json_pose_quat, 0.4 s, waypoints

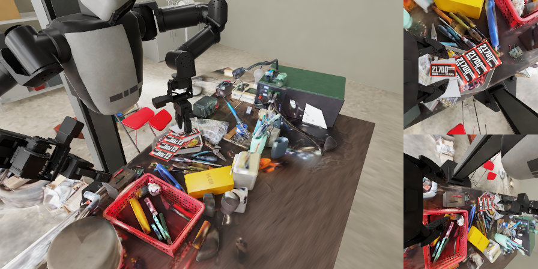R 193 -247 153, -2 64 -77, 100 3 0, 92. L 221 168 73, 0 -1 -100, -89 46 0, 62. Camera 762 -529 733, -42 67 -61, 84 54 1
{"right": {"position": [0.193, -0.247, 0.153], "rotation": [0.245, -0.654, -0.675, -0.236], "gripper": 0.092}, "left": {"position": [0.221, 0.168, 0.073], "rotation": [0.002, 0.519, -0.855, 0.004], "gripper": 0.062}}

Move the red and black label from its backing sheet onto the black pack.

{"right": {"rotation": [0.246, -0.654, -0.676, -0.236]}, "left": {"position": [0.228, 0.192, 0.063], "rotation": [-0.002, 0.513, -0.859, 0.001]}}
